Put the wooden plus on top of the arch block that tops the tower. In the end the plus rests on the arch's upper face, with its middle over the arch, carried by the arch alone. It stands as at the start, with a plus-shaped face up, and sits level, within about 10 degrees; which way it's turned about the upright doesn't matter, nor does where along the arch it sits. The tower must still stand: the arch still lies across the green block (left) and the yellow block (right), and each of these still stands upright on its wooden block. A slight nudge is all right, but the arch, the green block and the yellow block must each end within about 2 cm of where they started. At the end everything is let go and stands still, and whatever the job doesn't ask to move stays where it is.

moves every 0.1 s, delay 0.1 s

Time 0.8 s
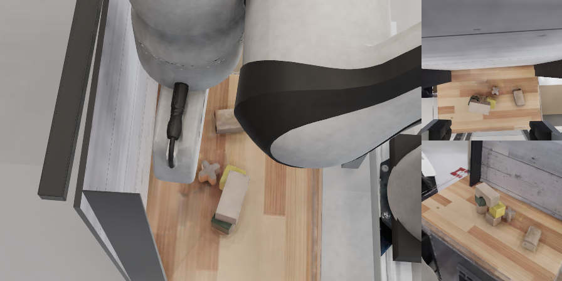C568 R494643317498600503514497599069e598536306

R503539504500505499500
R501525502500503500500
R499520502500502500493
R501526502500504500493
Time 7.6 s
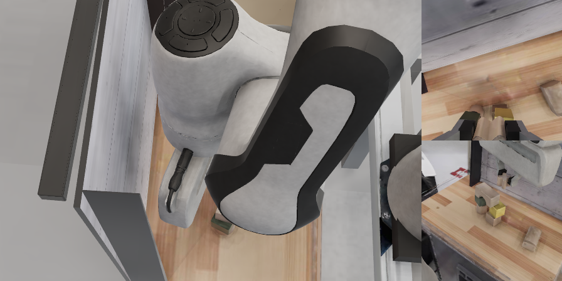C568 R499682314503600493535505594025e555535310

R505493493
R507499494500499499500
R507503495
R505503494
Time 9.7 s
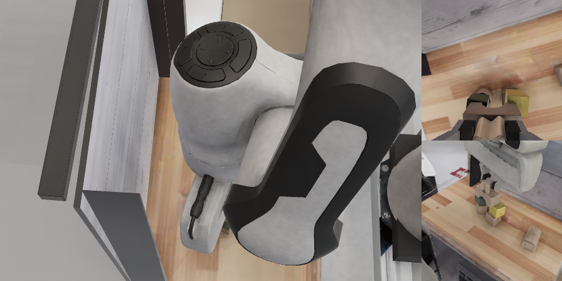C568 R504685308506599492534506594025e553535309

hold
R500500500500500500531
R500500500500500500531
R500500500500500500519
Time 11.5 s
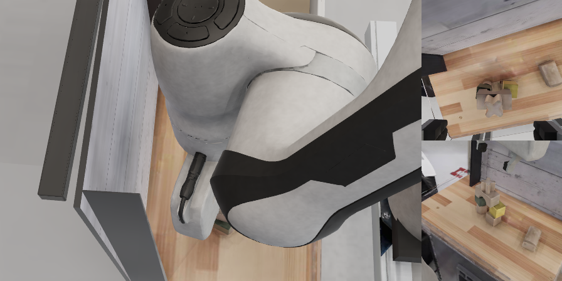C568 R503670308509599492534505594076e577533298

hold
hold
hold
hold
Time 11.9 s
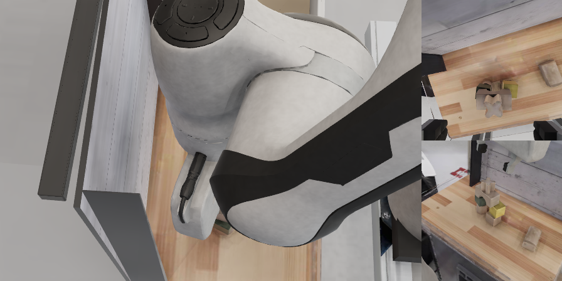C568 R503670308509599492534505594076e576533299

hold
hold
hold
hold
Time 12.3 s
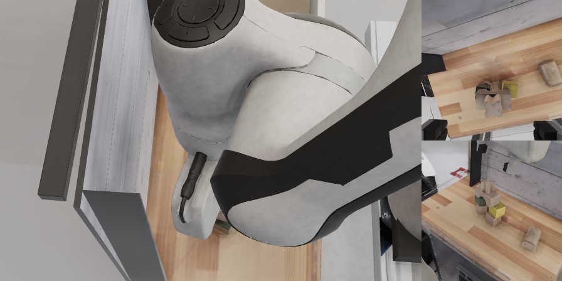C568 R503670309509599492534505594076e576533299

hold
hold
hold
hold
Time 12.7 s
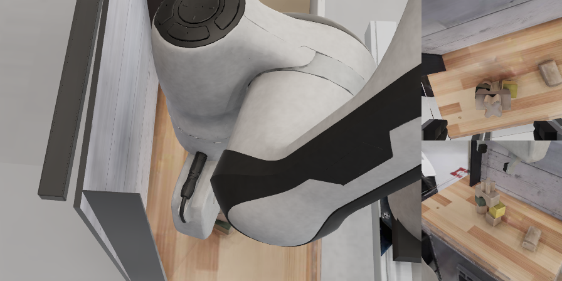C568 R503670309509599492534505594076e576533299

hold
hold
hold
hold
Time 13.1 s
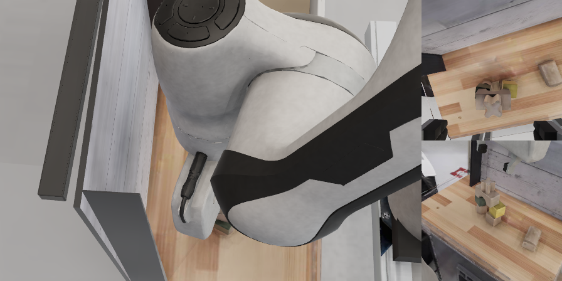C568 R503670309509599492534505594076e576533298

done
